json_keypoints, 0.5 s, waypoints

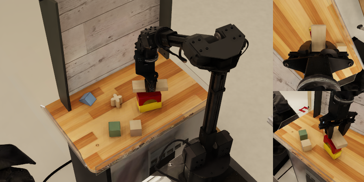R 251 -49 99, -1 0 -100, -83 56 1, 29. Camera -355 455 966, 53 -40 -75, -62 -79 -1
{"arm": {"points": [252.4, -48.4, 218.6, 271.4, -62.3, 98.5, 231.0, -35.1, 98.8]}}

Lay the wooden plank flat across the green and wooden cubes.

{"arm": {"points": [239.5, 0.5, 207.7, 254.4, -10.8, 87.6, 222.6, 11.0, 87.8]}}
